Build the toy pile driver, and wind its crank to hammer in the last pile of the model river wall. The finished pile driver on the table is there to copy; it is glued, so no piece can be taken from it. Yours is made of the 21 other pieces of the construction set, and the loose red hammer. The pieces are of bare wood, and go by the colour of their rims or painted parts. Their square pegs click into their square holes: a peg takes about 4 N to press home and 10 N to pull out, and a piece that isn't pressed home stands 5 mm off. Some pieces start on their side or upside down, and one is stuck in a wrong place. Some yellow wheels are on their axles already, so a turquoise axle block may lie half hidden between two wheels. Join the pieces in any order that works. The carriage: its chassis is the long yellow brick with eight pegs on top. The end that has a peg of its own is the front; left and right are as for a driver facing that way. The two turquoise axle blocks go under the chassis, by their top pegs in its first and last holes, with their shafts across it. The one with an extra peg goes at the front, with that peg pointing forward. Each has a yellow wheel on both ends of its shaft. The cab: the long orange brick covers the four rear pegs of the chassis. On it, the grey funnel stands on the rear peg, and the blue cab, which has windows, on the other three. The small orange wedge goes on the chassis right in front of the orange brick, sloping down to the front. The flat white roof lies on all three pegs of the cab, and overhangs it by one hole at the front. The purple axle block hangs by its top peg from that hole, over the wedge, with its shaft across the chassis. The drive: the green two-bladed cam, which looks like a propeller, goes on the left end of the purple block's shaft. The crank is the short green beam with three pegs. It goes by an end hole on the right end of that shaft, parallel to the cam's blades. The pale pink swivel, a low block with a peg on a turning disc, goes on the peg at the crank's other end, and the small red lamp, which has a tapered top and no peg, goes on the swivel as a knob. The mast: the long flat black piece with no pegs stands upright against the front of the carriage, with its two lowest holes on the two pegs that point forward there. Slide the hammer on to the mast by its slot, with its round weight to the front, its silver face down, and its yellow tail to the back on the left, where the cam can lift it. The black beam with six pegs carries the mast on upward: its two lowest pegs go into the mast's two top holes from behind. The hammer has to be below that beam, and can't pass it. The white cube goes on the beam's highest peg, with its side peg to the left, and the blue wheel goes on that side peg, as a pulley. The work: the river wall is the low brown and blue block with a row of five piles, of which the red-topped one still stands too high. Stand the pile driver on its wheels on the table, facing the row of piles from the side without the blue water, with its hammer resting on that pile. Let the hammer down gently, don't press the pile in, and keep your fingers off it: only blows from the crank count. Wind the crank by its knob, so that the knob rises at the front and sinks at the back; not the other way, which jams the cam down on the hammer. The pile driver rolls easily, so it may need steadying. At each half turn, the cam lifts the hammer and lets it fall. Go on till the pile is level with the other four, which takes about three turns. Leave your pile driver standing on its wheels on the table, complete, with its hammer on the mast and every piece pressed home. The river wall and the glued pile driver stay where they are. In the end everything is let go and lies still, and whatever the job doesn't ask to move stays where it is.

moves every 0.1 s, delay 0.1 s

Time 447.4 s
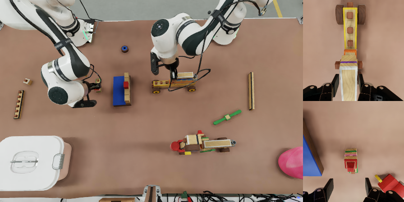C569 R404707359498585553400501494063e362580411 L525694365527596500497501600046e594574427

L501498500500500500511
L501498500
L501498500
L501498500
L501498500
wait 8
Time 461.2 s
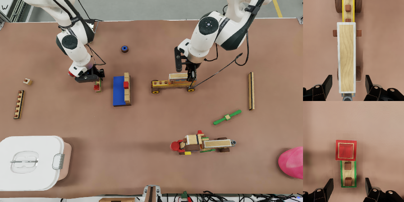C569 R401727378500600500401500489063e365567433 L542696366499600502497498600065e607565441

R502509500 L504512498497499499500
R502509500 L504511498497499499500
R503507500 L505510498497499499500
R502506500 L504509498497499499500
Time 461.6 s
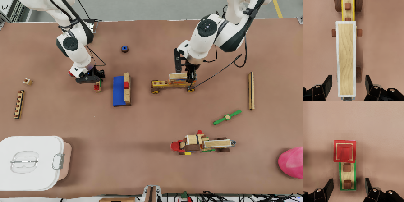C569 R401730378500600500401500489063e365568430 L542699366499600502497498600065e606565440

R502503499 L505507498497499499500
R502502499 L505505498497499499500
L505504498497499499500
L505504498497499499500
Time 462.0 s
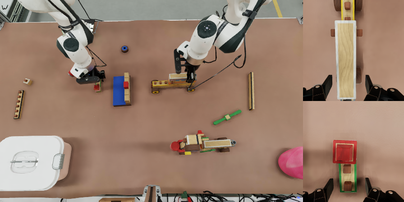C569 R401731377500600500401500489063e365569429 L542700366499600502497498600065e606565439

L505503498497499499500
L504503498
L503502499
L502500499
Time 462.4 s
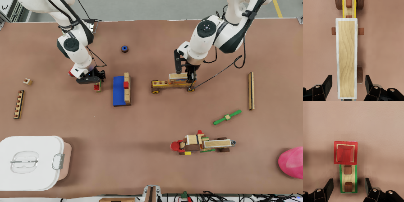C569 R402731377500600500401500489063e365569428 L543701365500600500497500600065e606565439

hold
hold
hold
hold
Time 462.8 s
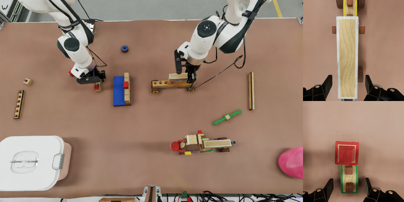C569 R402731377500600499401500489063e365569428 L543701365500600500496500600065e606565439

hold
R499500501501500500460 L500499500500500500460
R499500501501500500460 L500499500500500500460
R499500501501500500460 L500499500500500500460
R499499501500500500460 L500499501500500500460
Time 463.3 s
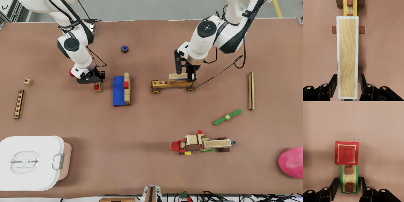C569 R402731377500600499401500489032e365569428 L543701365500600500496500600033e606565439

R499499501500500500468 L500499501500500500468
R499499501500500500468 L500499501500500500469
R499499501500500500468 L500499501500500500469
hold
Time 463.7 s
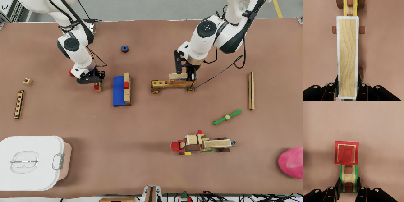C569 R402731377500600500401500489032e365569428 L543701365500600500496500600032e606565439

hold
hold
hold
hold
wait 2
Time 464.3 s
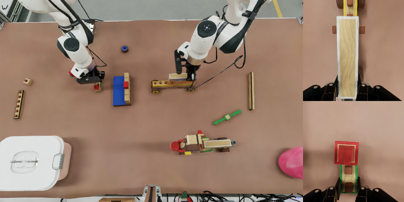C569 R402731377500600500401500489032e365569429 L543701365500600500496500600032e606565439

hold
R499495501
R499491501
R499487500
R499482499
R498476498
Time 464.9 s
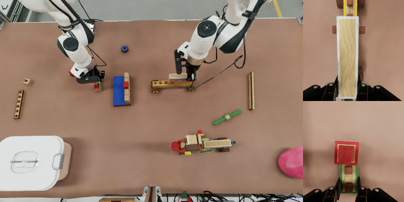C569 R402730378502600500401502489032e365569430 L543701365500600500496500600032e606565439

R497471498500499502490
R498470498500494502490
R499471498500490503490
R503469499500484502490
